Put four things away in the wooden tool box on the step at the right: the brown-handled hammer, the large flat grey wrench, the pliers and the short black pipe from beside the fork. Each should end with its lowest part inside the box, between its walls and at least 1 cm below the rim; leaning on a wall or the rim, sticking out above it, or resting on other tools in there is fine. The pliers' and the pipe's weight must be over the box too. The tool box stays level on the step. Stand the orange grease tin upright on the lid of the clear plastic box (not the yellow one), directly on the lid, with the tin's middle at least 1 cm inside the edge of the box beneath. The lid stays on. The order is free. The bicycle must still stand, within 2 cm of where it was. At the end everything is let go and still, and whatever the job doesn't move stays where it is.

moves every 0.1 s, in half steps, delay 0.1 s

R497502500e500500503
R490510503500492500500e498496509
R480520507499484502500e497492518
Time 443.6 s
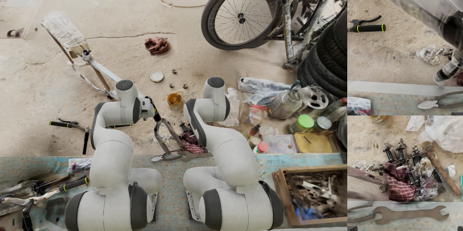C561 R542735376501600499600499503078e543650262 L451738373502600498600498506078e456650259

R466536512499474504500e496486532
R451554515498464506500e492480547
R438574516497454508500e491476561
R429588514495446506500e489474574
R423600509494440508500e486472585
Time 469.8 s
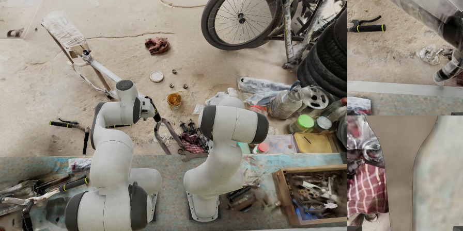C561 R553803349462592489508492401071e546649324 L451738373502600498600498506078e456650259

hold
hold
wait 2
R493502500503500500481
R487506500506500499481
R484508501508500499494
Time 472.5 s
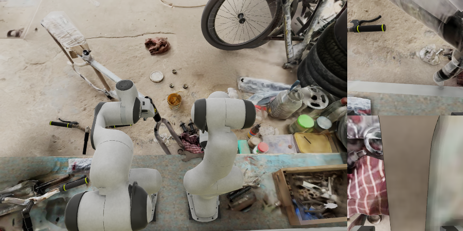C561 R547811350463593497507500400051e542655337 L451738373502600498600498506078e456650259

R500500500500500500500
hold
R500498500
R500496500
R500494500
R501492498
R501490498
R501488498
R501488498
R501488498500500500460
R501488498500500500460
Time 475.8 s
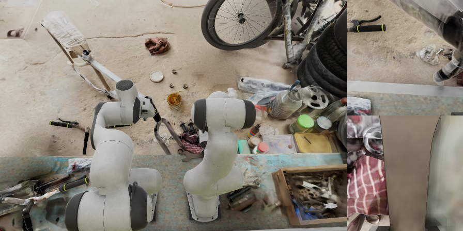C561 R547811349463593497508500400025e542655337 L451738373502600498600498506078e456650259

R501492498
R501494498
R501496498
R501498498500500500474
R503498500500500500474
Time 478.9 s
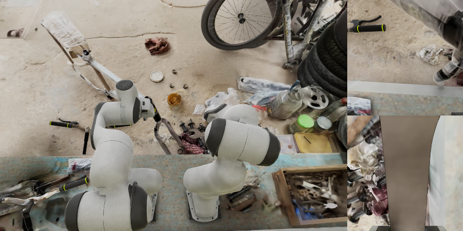C561 R561782374464593499482492402025e549645306 L451738373502600498600498506078e456650259

R543440563488524506490
R527464541491514506490
R510486517494506505490
R504498505494502505490
R500500503494500505490
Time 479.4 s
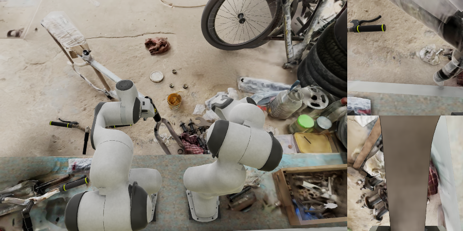C561 R566774382463593500471489405025e550644304 L451738373502600498600498506078e456650259

R502500504495498504490
R504500505
R505502506
R504502505
R502504504
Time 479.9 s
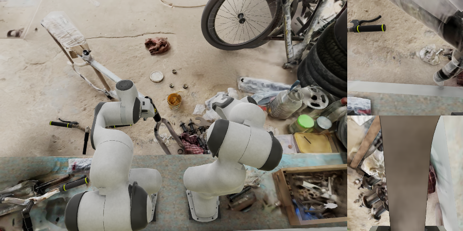C561 R566774382461592498472487405025e550644305 L451738373502600498600498506078e456650259

hold
hold
hold
hold
hold
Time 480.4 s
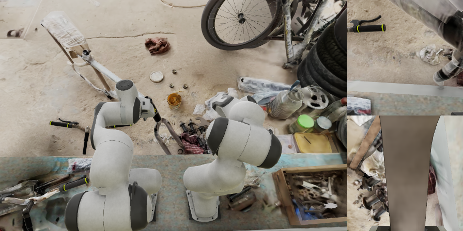C561 R566775382461592497472486405025e550645307 L451738373502600498600498506078e456650259

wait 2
R509496502e501500498
R533494510504498501490e504502508
R571490522506496499490e510504523
R618486529508494499490e520510543
R669486533508490496490e533516563
R716488526509488494490e548524579
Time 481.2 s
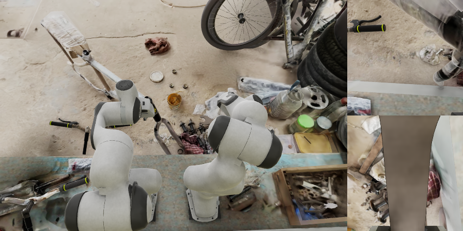C561 R579772385462593501474491404025e553646309 L451738373502600498600498506078e456650259

R758492510508484493490e568534589
R789496486508482493490e590546593
R712504485504484495490e574540574
R722510462502484497490e589548568
R735512435501480496490e606558558
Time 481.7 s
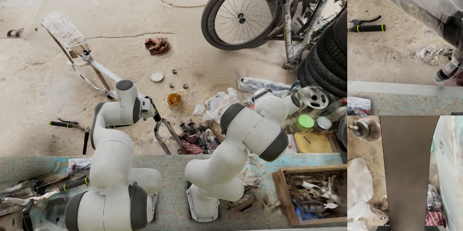C561 R625769381467594505479498402025e565651319 L451738373502600498600498506078e456650259

R772512393501476496490e631572546
R713510411500482497490e606560533
R718516374500482500490e620572518
R713520345500478500490e626580500
R722522304499474502490e639594480
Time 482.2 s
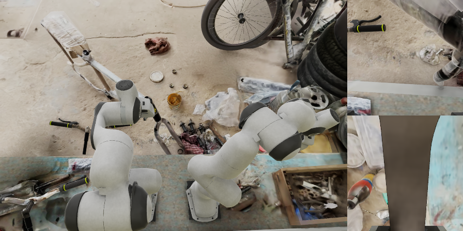C561 R666770357469595502489499401025e583660321 L451738373502600498600498506078e456650259

R668518349500482503490e607576481
R655522329499482504490e608582467
R635524322501480506490e602586455
R627524303501478506490e599592442
R613524295501482506490e592592432
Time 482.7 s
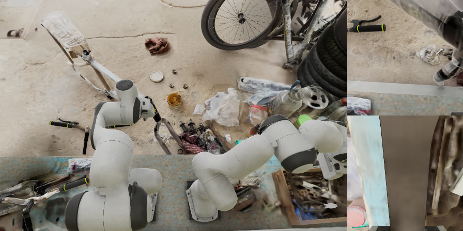C561 R694773319467594499499499400025e601672313 L451738373502600498600498506078e456650259

R591522311501484506490e579586432
R568518354501486506490e561574443
R548512413500488503490e542556464
R533506470499490502490e525538487
R524500505500490500490
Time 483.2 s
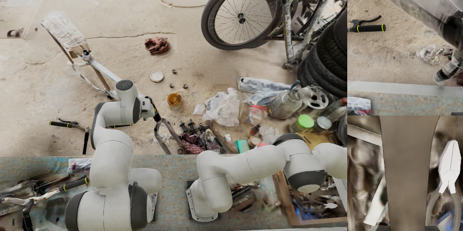C561 R704777287464593499503501400025e612682303 L451738373502600498600498506078e456650259

R517496520498492499490
R515494519498494499490
R512494511
R511494508
R508496506
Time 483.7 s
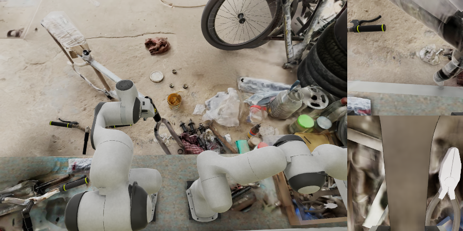C561 R705776289464593499506501400025e613684302 L451738373502600498600498506078e456650259

R506498505
hold
hold
R501500496
R499500494
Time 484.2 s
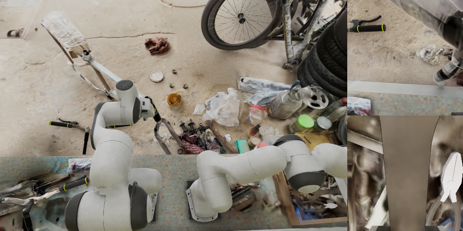C561 R706776290464593497507500400025e613685303 L451738373502600498600498506078e456650259

hold
hold
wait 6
R499530502
R499558502
R499572502
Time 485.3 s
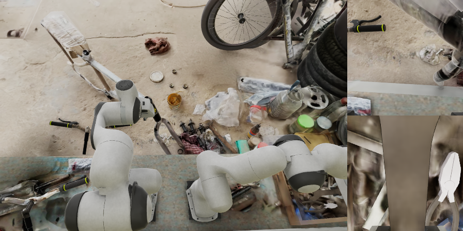C561 R706778290463593497507499400025e614686303 L451738373502600498600498506078e456650259

R503576502
R505566504
R508552506
R510538507504500495490
R511530508505502494490
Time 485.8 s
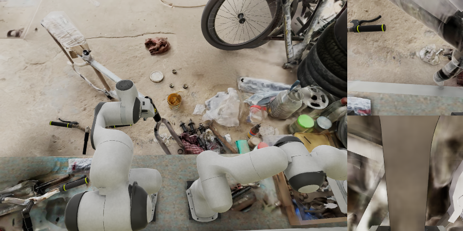C561 R705789289462592495508498400025e616691304 L451738373502600498600498506078e456650259

R511524508505502494490
R511522508505502494490
R511516508505502494490
R511514508505502494490
R511510508505502494523
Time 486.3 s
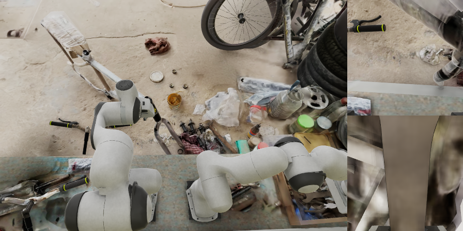C561 R705792289462592495508498400025e617692304 L451738373502600498600498506078e456650259

R511508508505502494523
R511508508505502494523
R510510507506502495505
R507510508505502496500
R503510502
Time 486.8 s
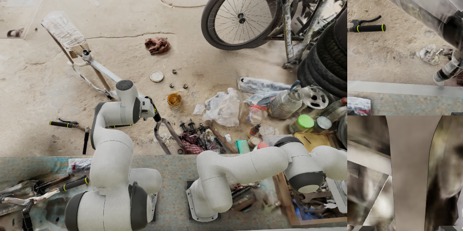C561 R706792290463593496507499400049e617692304 L451738373502600498600498506078e456650259

R501508498
R496462505
R494414515
R485372536
R473342555
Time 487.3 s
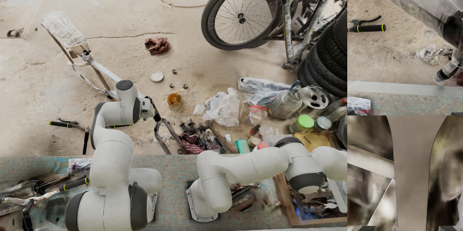C561 R707787291465594498507501400049e615689304 L451738373502600498600498506078e456650259

R460336575
R448344586496502505500
R437362593494502505500
R429374594492504507500
R425384596492504507500
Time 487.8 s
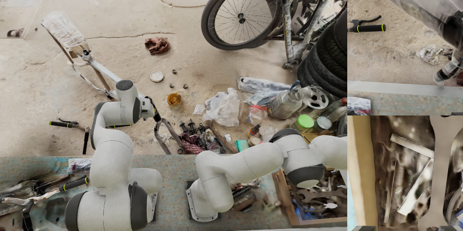C561 R705760307467594501509504400049e607677307 L451738373502600498600498506078e456650259

R423388598492504507500
R436420564491504506500
R449450531491504506500
R459478501491504506500
R465494486491504508500
